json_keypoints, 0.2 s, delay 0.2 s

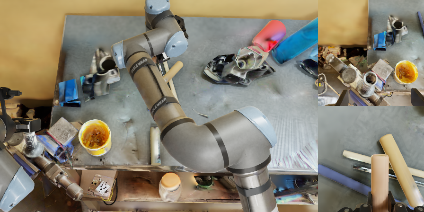R 774 -33 101, 0 0 -100, -86 -51 0, 24. L 377 317 421, 48 2 -88, 2 -100 -1, 88. Camera -7 -52 1349, 43 1 -90, 2 -100 0
{"right": {"points": [774.6, -33.0, 220.5, 793.0, -21.9, 100.5, 755.4, -44.0, 100.6]}, "left": {"points": [319.5, 314.9, 526.4, 378.5, 263.3, 420.8, 376.4, 370.9, 421.9]}}

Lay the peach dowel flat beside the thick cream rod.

{"right": {"points": [742.3, -27.0, 220.3, 750.3, -21.3, 100.3, 733.8, -32.6, 100.3]}}
